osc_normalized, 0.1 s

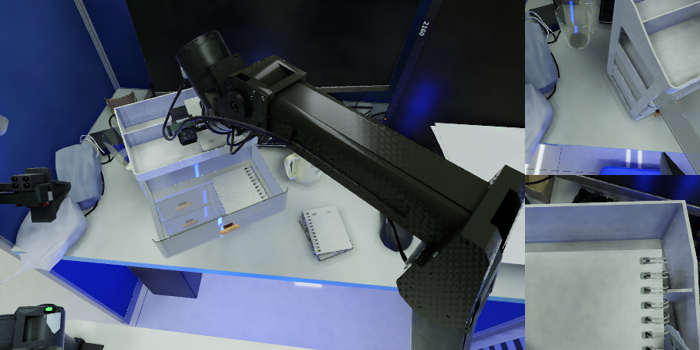R 374 80 250, 63 37 -68, 50 -87 0, 81. L 157 275 295, 72 0 -70, 8 -99 9, 88. Camera -37 -57 616, 62 7 -78, 12 -99 0

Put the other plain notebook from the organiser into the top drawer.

[0.013, 0.012, 0.038, 0.003, 0.003, 0.011, -0.60, 0.000, 0.000, 0.000, 0.000, 0.000, 0.000, -1.00]
